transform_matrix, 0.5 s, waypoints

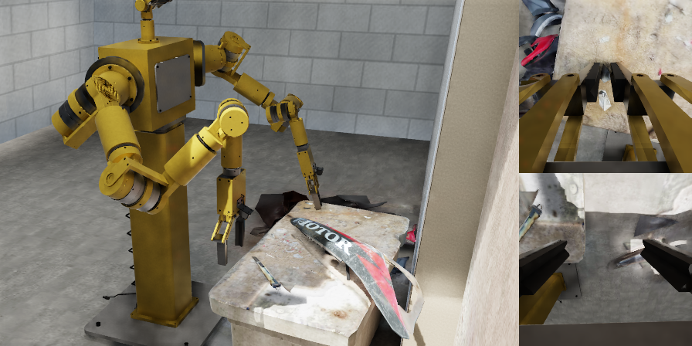R 425 -470 184, -2 0 -100, -2 -100 0, 91. L 454 299 21, 27 4 -96, 17 -99 0, 14. Camera 941 -1677 886, -32 88 -34, 94 34 0
right matrix: 1.000 -0.023 -0.021 0.425 -0.023 -1.000 0.004 -0.470 -0.021 -0.004 -1.000 0.184; gripper: 0.091
left matrix: 0.947 0.169 0.273 0.454 0.163 -0.986 0.044 0.299 0.277 0.003 -0.961 0.021; gripper: 0.014

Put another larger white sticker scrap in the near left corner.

right matrix: 1.000 -0.024 -0.020 0.425 -0.023 -1.000 0.003 -0.470 -0.020 -0.003 -1.000 0.184
left matrix: 0.948 0.161 0.274 0.455 0.156 -0.987 0.040 0.299 0.276 0.004 -0.961 0.018; gripper: 0.009
